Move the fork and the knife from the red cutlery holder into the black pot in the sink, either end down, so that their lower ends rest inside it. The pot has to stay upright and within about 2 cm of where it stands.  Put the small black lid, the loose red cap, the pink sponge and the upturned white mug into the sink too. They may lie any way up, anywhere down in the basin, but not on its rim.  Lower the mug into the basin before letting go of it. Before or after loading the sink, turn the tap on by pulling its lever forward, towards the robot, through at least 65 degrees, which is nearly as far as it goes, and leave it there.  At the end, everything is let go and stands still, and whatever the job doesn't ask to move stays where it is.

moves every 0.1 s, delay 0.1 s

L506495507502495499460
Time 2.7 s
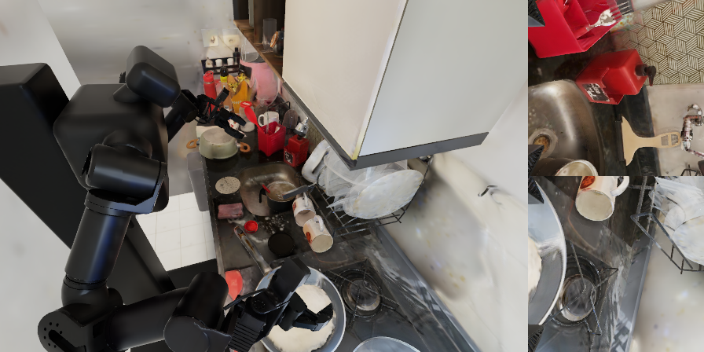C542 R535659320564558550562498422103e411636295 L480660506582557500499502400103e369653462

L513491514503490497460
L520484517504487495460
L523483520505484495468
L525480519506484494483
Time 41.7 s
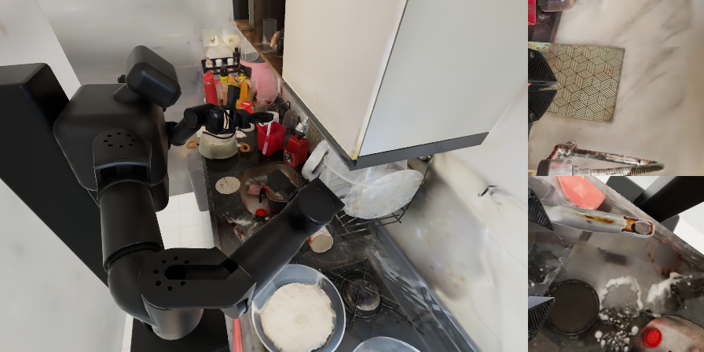C542 R511660358470592525570504572063e469587284 L508629488583522551553493416007e385652482

R515498469502512505500 L513516470499508502494
R515499471502511505500 L515516471499508501494
R513500475501509504500 L516517472499508501494
R511500479501508504500 L516518473499508501494
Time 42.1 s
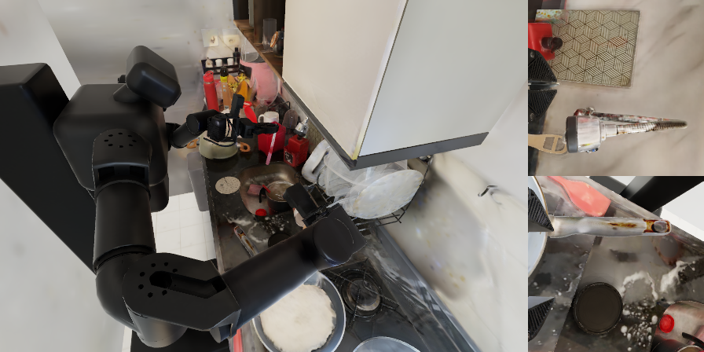C542 R517659346468589532580507560063e466587282 L514636476588525540543493410007e387653481

R508500483501506503500 L517518474499508501494e507504492
R508500485501506503500 L517519474499508502494e508504491
R506500488501505503500 L517519474499507502494
R506501489501504502500 L518518475499507501494
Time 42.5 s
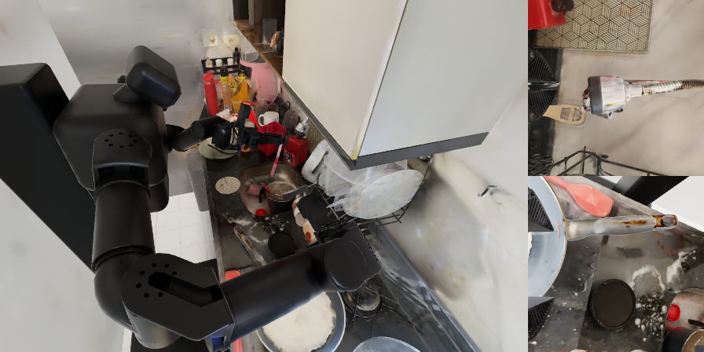C542 R521658340467587536584509553063e466587281 L520642466591527530534492406007e389654479

R504501492501503502500 L517520475499507501494
R504501493500503502500 L515523478500507501494
R504501494 L513527481499506502494
R503501494500502501500 L511530485499504503494
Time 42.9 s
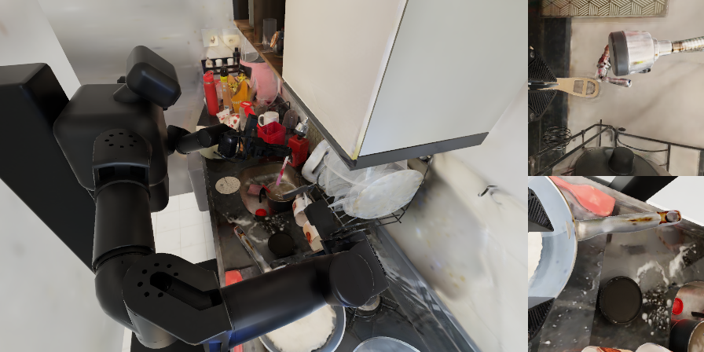C542 R524658335468586539587511548063e466587281 L528652456594529520523492403007e393654478

R503501494501503501500 L508532489500503503494
R503501493501503502500 L506534492500502504494
R503501492500503502500 L504536496499501504494e498503490
R503501494500502501500 L503533497499500503494e497503490
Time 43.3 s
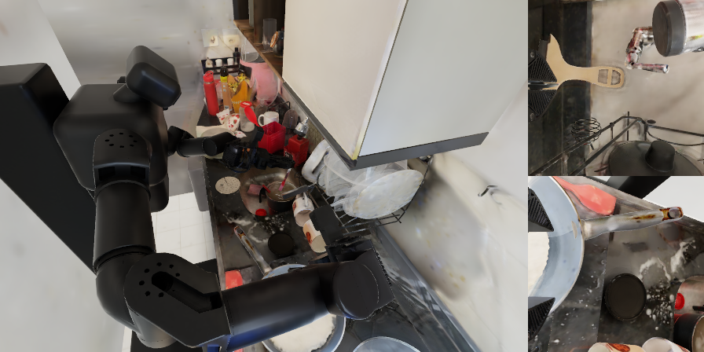C542 R525658333468585541589512545063e466587282 L530664453593533517520493402007e394655477

R502500498 L499523498499500503494
L499520497500500503494
L500521498
L500521498499500502494
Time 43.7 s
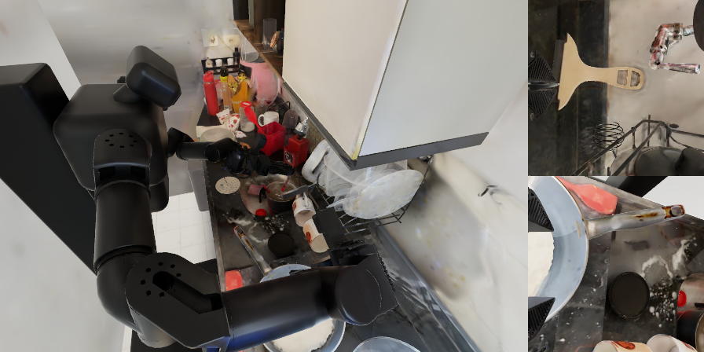C542 R526658331468585541589513543063e466587282 L532675453591537517521493402007e393655475

L499516498
L498512498
L497512497
L497511497
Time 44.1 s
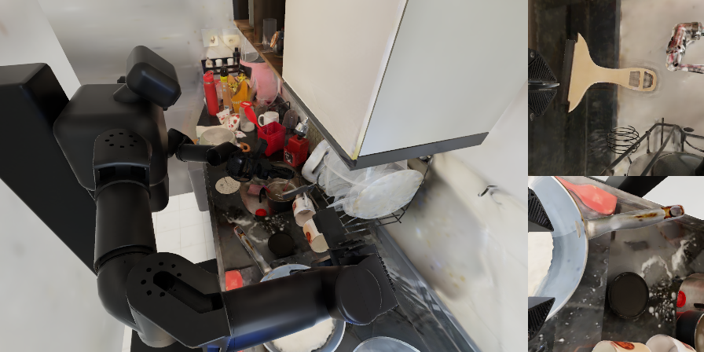C542 R526658331468585541589513543063e466587282 L532680453591538517521493403007e393656474

L498509497
L498508497
L498508497e500499504
L498508497500501501494e501499504
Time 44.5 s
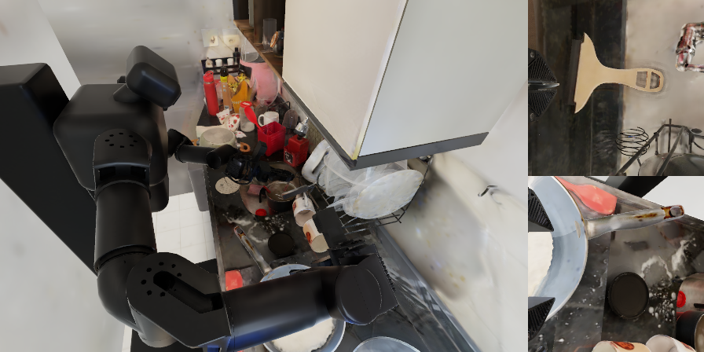C542 R526658331468585541589513543063e466587282 L531683452591538517521493403007e392656474

L499506499
L499503499
L499502499
hold
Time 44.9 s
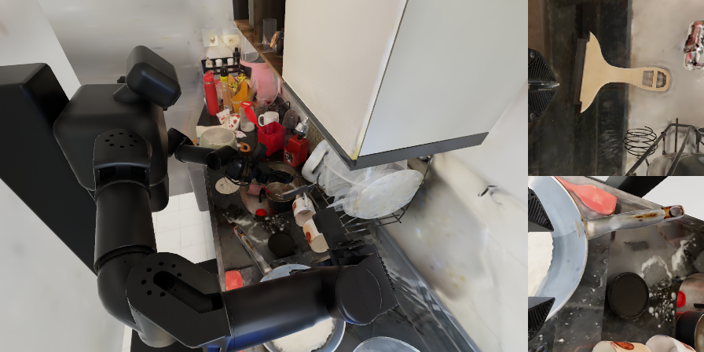C542 R526658331468585541589513543063e466587282 L530685452591539516521493402007e392655475

L500501498
L500501498
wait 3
L499500500500500500526
L499500500500500500526
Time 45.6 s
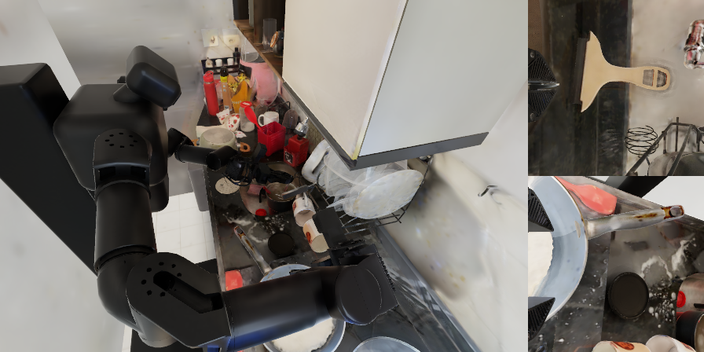C542 R526658331468585541589513543063e466587282 L530686452591539516520493402008e392655475

L489491497500501501521
L478482494500501501508
L475485487501505502540
L475494479501510504540
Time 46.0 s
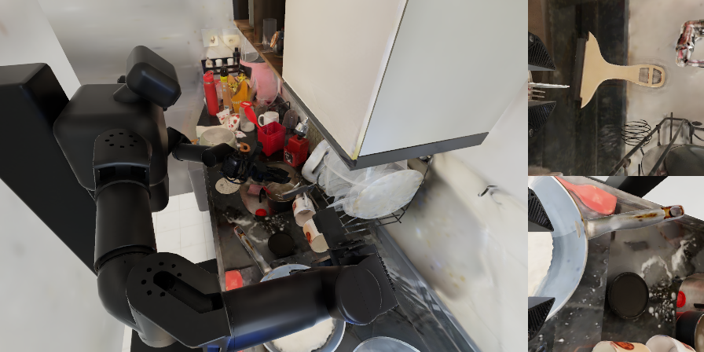C542 R526658331468585541589513543063e466587282 L525681450591540514518494402035e389655477

L479500474502513505540
L482504471503515506540
L484505469503516506533
L486503470503515506521e505497508
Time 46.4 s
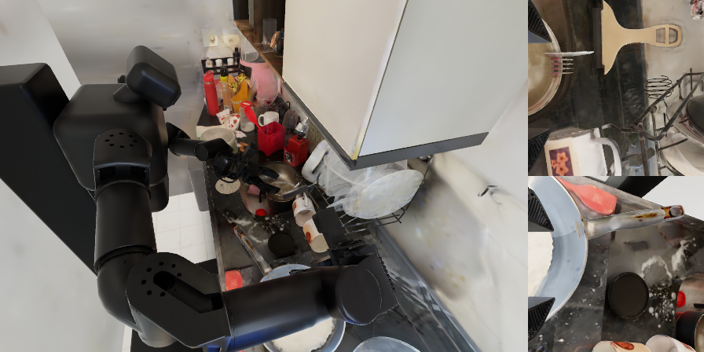C542 R526658331468585541589513543063e466587282 L516683438588547498499497400087e387652482

L487504470503515506509e509499505
L489502469502515506500
L491503469503515506500
L494502469504514505500
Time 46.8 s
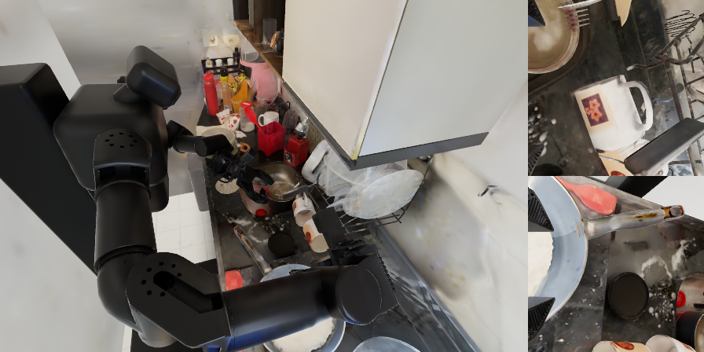C542 R526658331468585541589513543063e466587282 L510686425580557481477499403103e391652484

L496503467504514505500
L498503466503514506500
L500504467503513506500
L502503466504512505500e534502482
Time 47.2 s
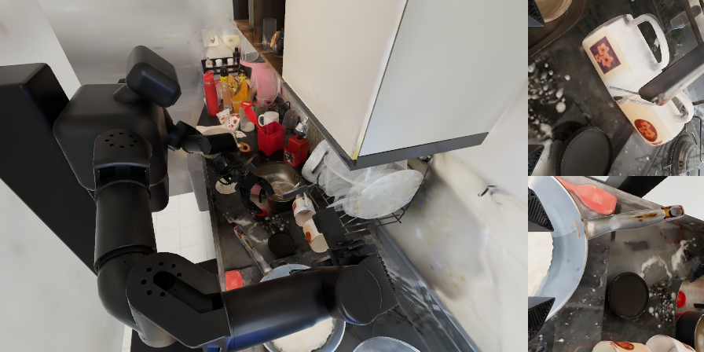C542 R526658331468585541589513543063e466587282 L507689411569566469458501409103e402652483

L503504465504512506500e537500480
L504503466503512506500
L506500481502507503500
L505500484502506502500
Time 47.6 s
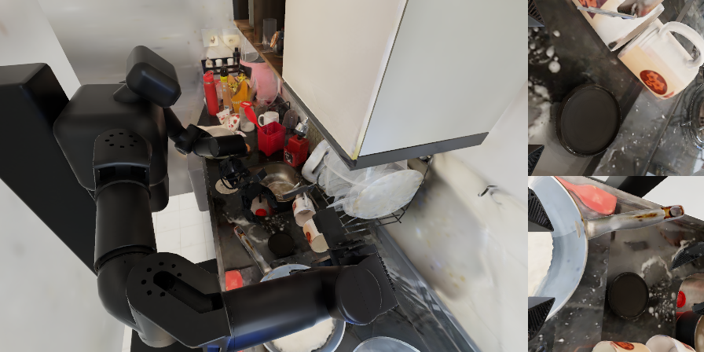C542 R526658331468585541589513543063e466587282 L507692398557573462443501418103e415652477

L501504482503507503500
L502502482503506503500
L502501486502505502500e523491498
L502499492501503501500e517491506
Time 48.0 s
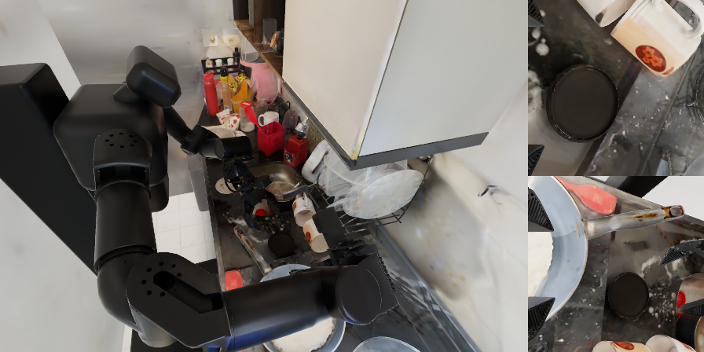C542 R526658331468585541589513543063e466587282 L507694392551577460437501422103e422651473

L505501498502502500500
L504501496501502501500
L501501494501502501500
L501500494501502501500e514492503
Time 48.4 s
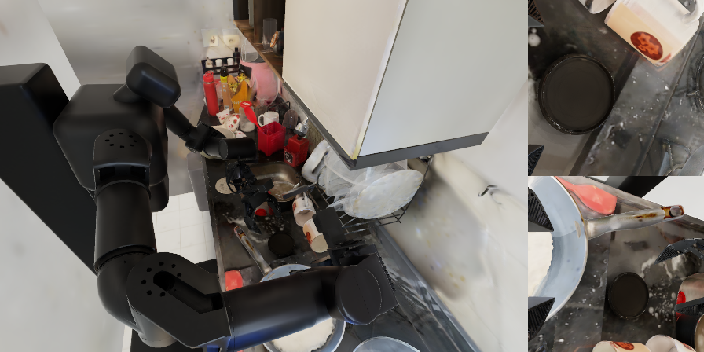C542 R526658331468585541589513543063e466587282 L508694388547578459434500425103e428648474

L500501494501503501500e515490505
L504501499502502500500
L503501498501502501500
L501500496
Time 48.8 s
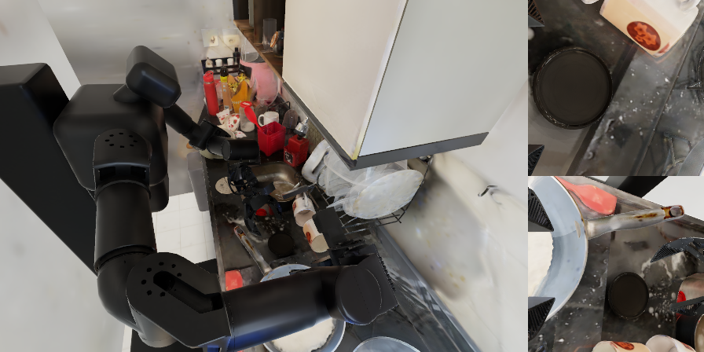C542 R526658331468585541589513543063e466587282 L508695386544579458431500427103e432645474

Le508494504
Le506495504
L502500504
L501500503
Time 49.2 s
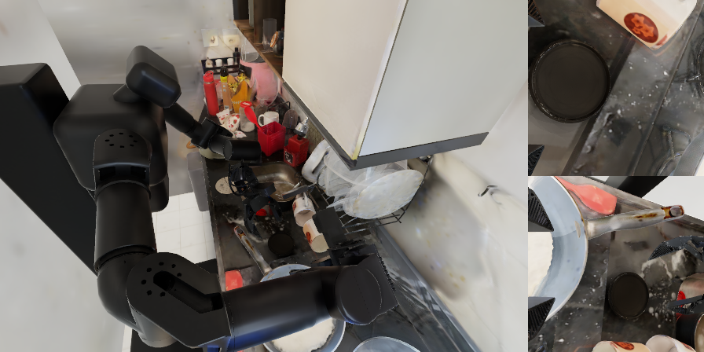C542 R526658331468585541589513543063e466587282 L508695385543579457430499428103e434644475

L501500502
hold
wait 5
L505511496
L511523491500499500500
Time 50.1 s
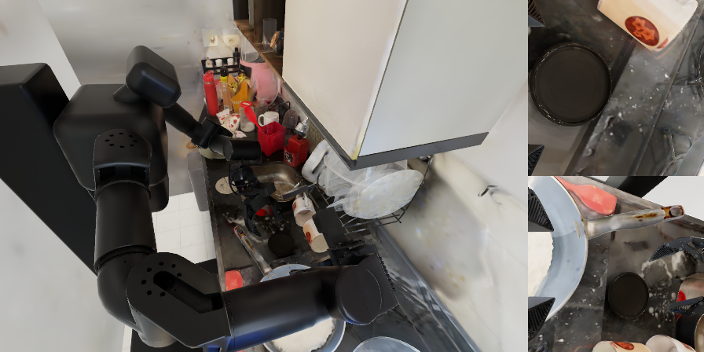C542 R526658331468585541589513543063e466587282 L509696385544579458431500428103e435644474

L510527490
L509524489
L508519491
L507516492
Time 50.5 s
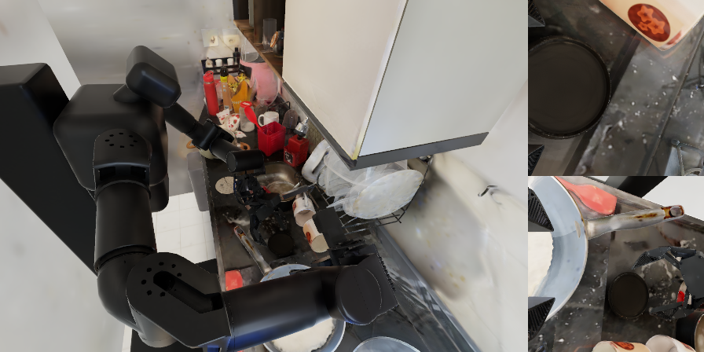C542 R526658331468585541589513543063e466587282 L513705382544579458431500427103e436644471

L504509495500500500476
L501503498501499500476
L500500499500500500481
L499500498500500500485e505496504
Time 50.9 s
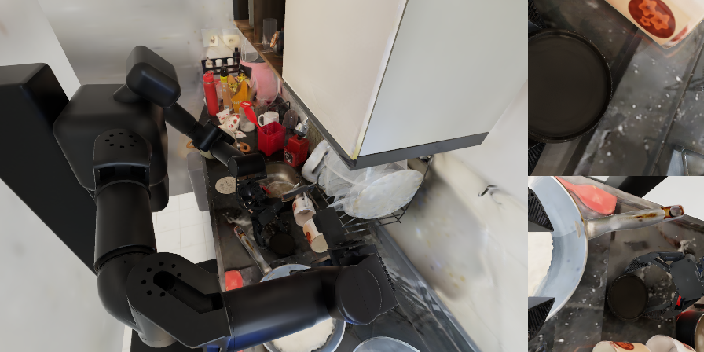C542 R526658331468585541589513543063e466587282 L515708380544580459432500427096e437643470

L496490502500500500485e503495508
L494480507500500499485
L490470510
L484469513
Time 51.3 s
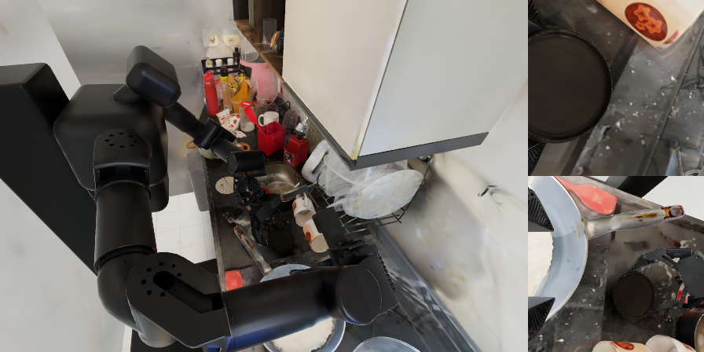C542 R526658331468585541589513543063e466587282 L512703382545580459432501427096e437643472

L487475512
L490482509
L493491504
L497497500e503497504
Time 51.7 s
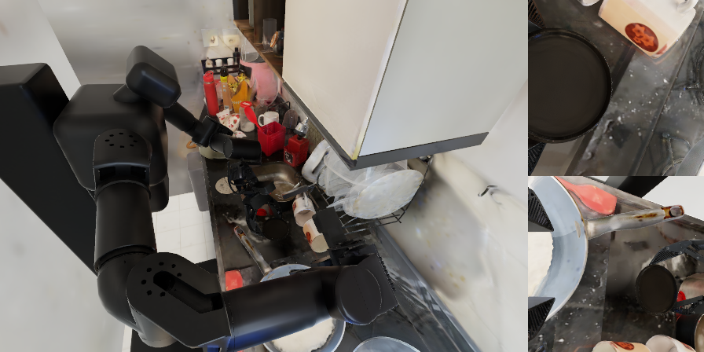C542 R526658331468585541589513543063e466587282 L508694387545579459432501427096e435643477

L497500498e504497502
hold
hold
hold
